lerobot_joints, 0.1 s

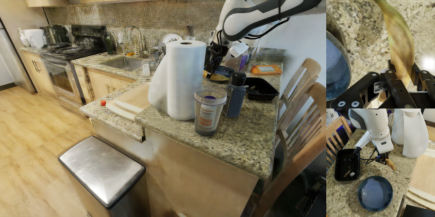R joints -28 32 27 -84 -14 125 -14, 751 -85 83, 22 1 -98, -23 97 -4, 28. Camera 261 574 377, 69 -49 -53, -59 -80 -2
{"j1.pos": -28.0, "j2.pos": 32.3, "j3.pos": 27.0, "j4.pos": -84.0, "j5.pos": -14.1, "j6.pos": 125.1, "j7.pos": -14.0, "grip.pos": 31}

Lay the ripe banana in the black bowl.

{"j1.pos": -26.8, "j2.pos": 42.8, "j3.pos": 23.9, "j4.pos": -64.5, "j5.pos": -16.4, "j6.pos": 118.3, "j7.pos": -19.2, "grip.pos": 31}
